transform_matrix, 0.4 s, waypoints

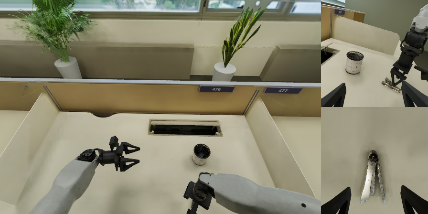R 357 -101 56, -1 0 -100, 48 88 0, 64. L 493 167 228, 8 -100 1, -96 -8 25, 71. Base. Camera 157 62 886, 69 0 -72, 0 -100 0
right matrix: -0.877 0.481 -0.007 0.357 0.481 0.877 0.001 -0.101 0.007 -0.002 -1.000 0.056; gripper: 0.064
left matrix: 0.251 -0.965 0.080 0.493 0.027 -0.076 -0.997 0.167 0.968 0.252 0.007 0.228; gripper: 0.071
base: 0.000 0.000 0.000

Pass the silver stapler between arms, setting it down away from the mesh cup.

right matrix: -0.872 0.490 -0.001 0.353 0.490 0.872 -0.003 -0.105 0.000 -0.003 -1.000 0.022
left matrix: 0.249 -0.965 0.078 0.493 0.026 -0.074 -0.997 0.167 0.968 0.250 0.007 0.228; gripper: 0.072
base: 0.000 0.000 0.001
